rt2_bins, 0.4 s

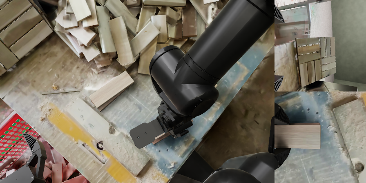R 231 -128 51, 1 0 -100, 97 -23 1, 47. L 473 221 175, 95 -17 -25, -17 -99 0, 94. Camera 221 12 825, 18 -17 -97, -69 -73 0

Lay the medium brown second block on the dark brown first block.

0 124 126 128 128 128 128 248 128 128 128 128 128 128 0
